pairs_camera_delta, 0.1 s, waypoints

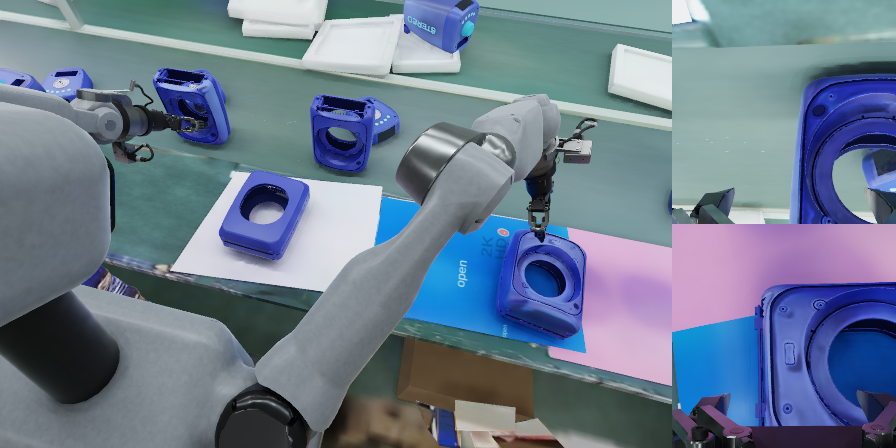R 483 4 861, 43 64 64, -40 77 -50, 87. L -389 -280 1013, 32 -25 92, -93 -26 25, 87. Camera 860, 1 -54 -84

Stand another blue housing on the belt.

R: position x=+6 y=+1 z=+1 rotation rx=+0.3 ry=+0.5 rz=-0.2 grip=+1 | L: position x=-1 y=+4 z=+2 rotation rx=-0.6 ry=+0.0 rz=+0.0 grip=+1
